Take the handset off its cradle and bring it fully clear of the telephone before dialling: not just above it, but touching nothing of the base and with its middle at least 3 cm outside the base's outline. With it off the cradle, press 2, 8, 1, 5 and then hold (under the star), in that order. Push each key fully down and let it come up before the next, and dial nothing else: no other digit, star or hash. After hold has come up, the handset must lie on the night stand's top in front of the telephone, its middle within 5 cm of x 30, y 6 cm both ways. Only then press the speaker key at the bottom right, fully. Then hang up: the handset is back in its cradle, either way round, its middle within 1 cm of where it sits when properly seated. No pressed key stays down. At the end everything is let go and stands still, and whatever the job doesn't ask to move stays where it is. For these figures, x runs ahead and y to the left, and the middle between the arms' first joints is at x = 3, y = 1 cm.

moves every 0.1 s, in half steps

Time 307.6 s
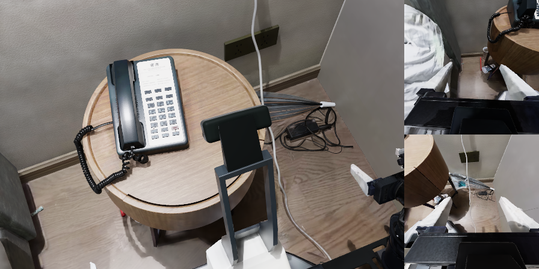C565 R591715338468550580593504535101 L439710278469540586595506531101

L497484507497500497500
L492466514495500496500
L488436532493502491500
L485418546488502487500
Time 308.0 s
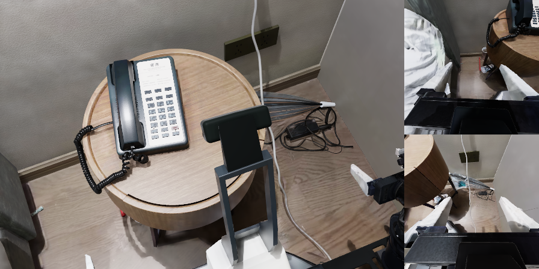C565 R591715338468550580593504535101 L438702282471543585595503530101

L481408568484502485500
L475410583480502484500
L475422600478502485500
L485430614478508485500
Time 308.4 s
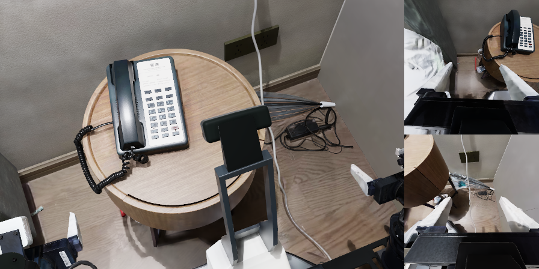C565 R591715338468550580593504535101 L434684297478554581596496529101

L484450622476502489500
L490462629478502492500
L517480637478510492500
L516492639477506493500
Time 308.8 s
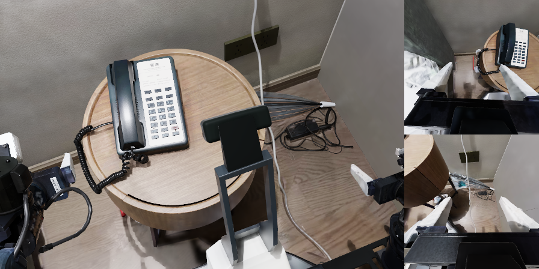C565 R591715338468550580593504535101 L433676320482565574596494528101

L531510638479508494500
L537520636478506496500
L554536629479508499500
L562542626480508501500
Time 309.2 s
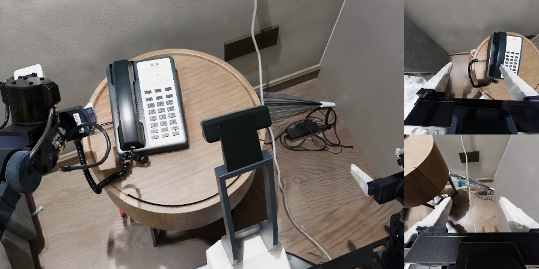C565 R591715338468550580593504535101 L442678347487574566597495525101

L572554610480508501500
L575558601482508502500
L573558579486508503500
L566554563488506504500
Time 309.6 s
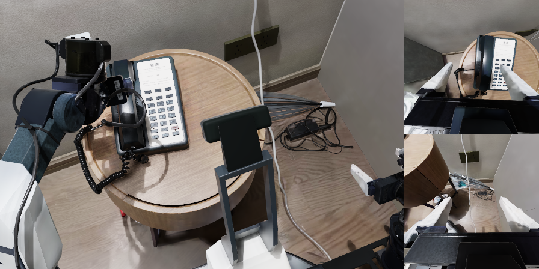C565 R591715338468550580593504535101 L453686362489579560598497522101

L550544542490506503500
L539530532495504502500
L522518517
L514508509
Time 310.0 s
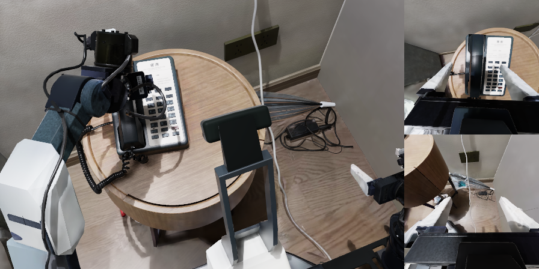C565 R591715338468550580593504535101 L460692367489581558598499520101

hold
hold
L496496499
L498496499
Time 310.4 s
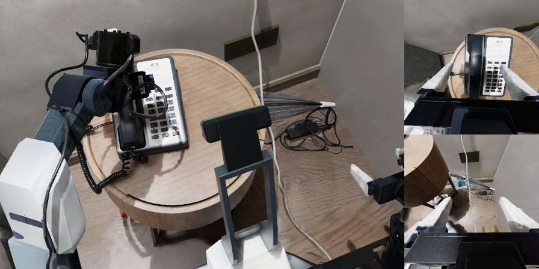C565 R591715338468550580593504535101 L460692367489581558598499520101

L498496499
hold
hold
hold
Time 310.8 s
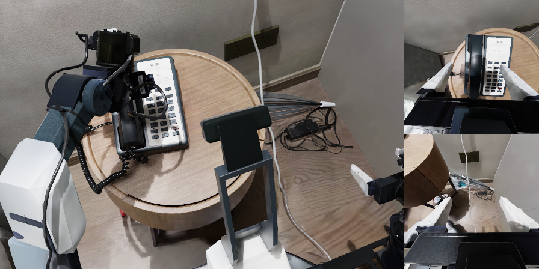C565 R591715338468550580593504535101 L460692367489581558598499520101

L501514496497500501462
L503528493497502501462
L504548495497502501475
L501558496500500500494
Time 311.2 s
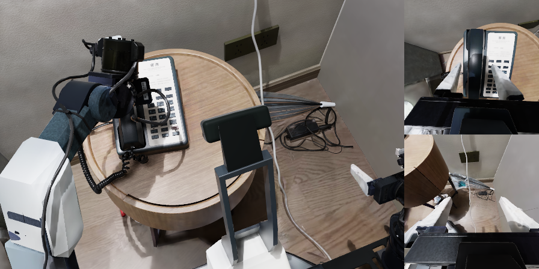C565 R591715338468550580593504535101 L461698366488581557598500520063

L497550497
L496540494
L496522499
L498512499
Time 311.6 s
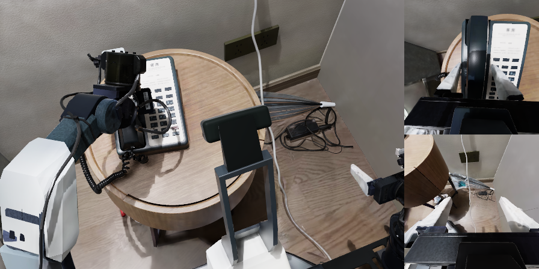C565 R591715338468550580593504535101 L461705366488581557598500520063

L497504501500502500461
L497500501500502500461
L497500501500500500475
L499500502500500500487
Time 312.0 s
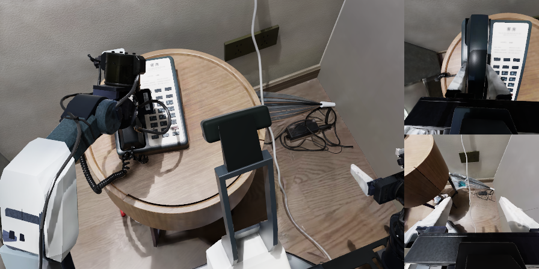C565 R591715338468550580593504535101 L461705366488581557598501519038

L499500502500500500487
L500500500500500500487
L499486504
L498472506
L500452506
L500436506
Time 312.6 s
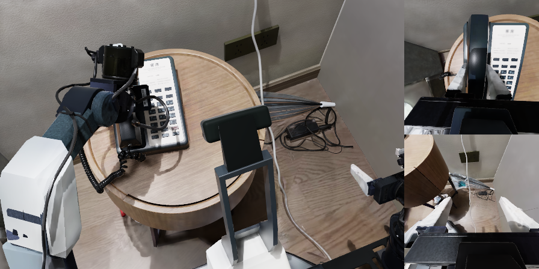C565 R591715338468550580593504535101 L460701366488583555598502519038

L502452505
L502478505
L503496503
L502496501
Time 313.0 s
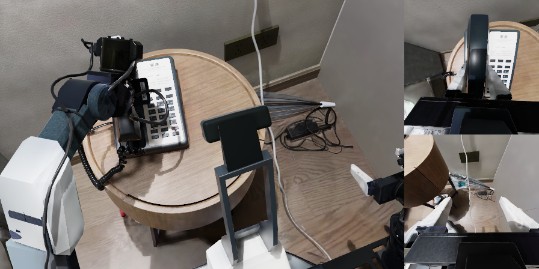C565 R591715338468550580593504535101 L460697366489582556598501519038

L502494501
L502492501
L499492502
L499494502
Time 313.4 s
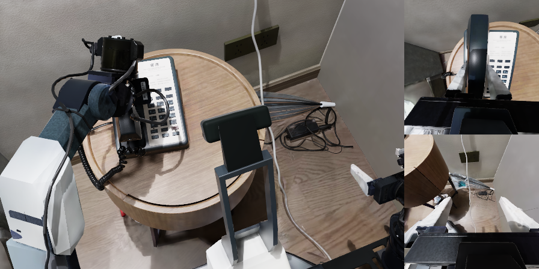C565 R591715338468550580593504535101 L461697366489582556598501519038

L500496500
hold
hold
hold
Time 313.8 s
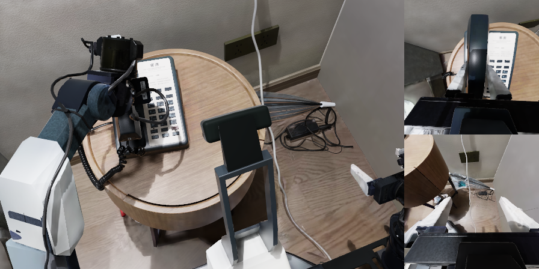C565 R591715338468550580593504535101 L460696366488582556598501519038

hold
L508502495500508500490
L515502489500518500490
L528502476499534497490
L539502465496544499490
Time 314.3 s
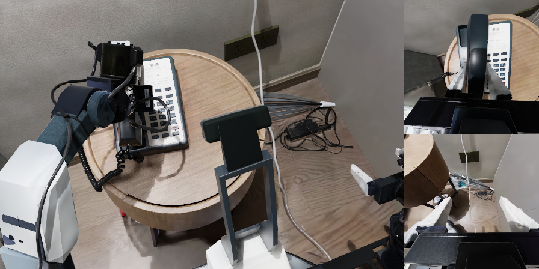C565 R591715338468550580593504535101 L465698363498583556600501502038

L547500456496554499490
L554502452496560499490
L553504450496562500490
L555504450496562500490
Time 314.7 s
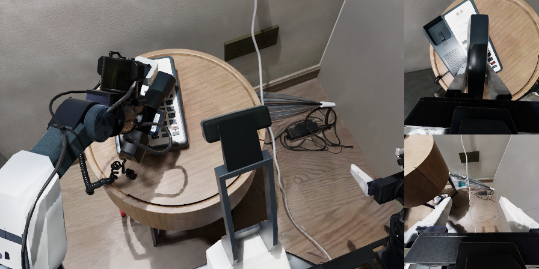C565 R591715338468550580593504535101 L475698354520584550592501461038

L556506448496562500490
L556508446493564502490
L556510446493564502490
L558510449495564502490
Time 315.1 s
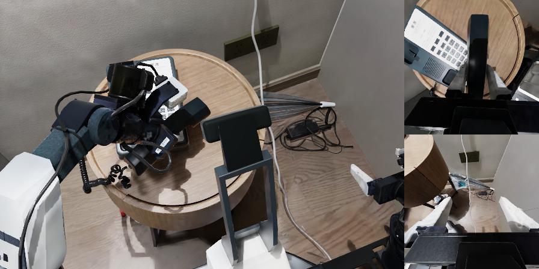C565 R591715338468550580593504535101 L486699344538586534566500425038

L557518451494562504490
L556524453494560504490
L546542462495548502490
L537556469495538502490
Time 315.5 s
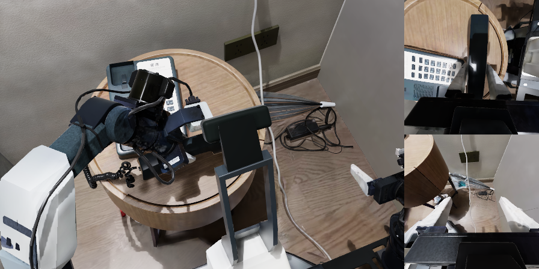C565 R591715338468550580593504535101 L495705336546588516531501405038

L522556481497522501490
L512552490496510500490
L504536495
L501526498
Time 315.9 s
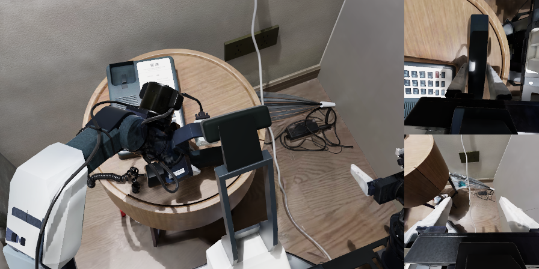C565 R591715338468550580593504535101 L497712334546588512527499404038

L501514498498500499519
L501508498498500499519
L501504498500502500513
L501506498
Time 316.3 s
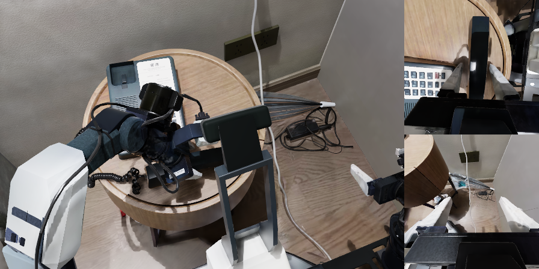C565 R591715338468550580593504535101 L497712334546588513528500404055

L499506497
L499506497
L499506497
L499504497
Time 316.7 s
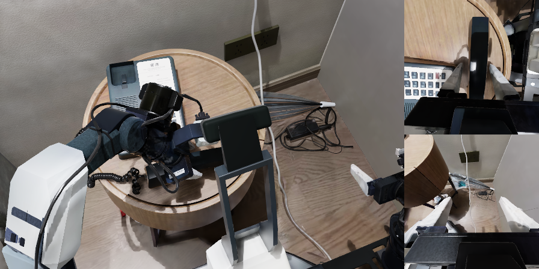C565 R591715338468550580593504535101 L497712334546588513527500404055

L499504497
hold
hold
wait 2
L500480500
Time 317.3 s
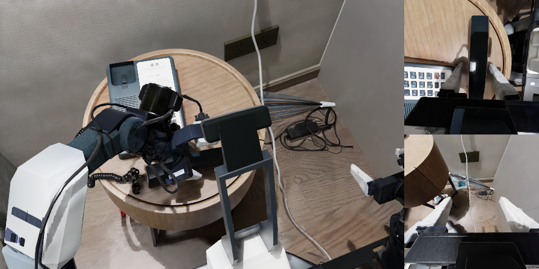C565 R591715338468550580593504535101 L497712334546588512527500404055

L500462500
L500440506501496498500
L501430509501492498500
L492448522503474497460
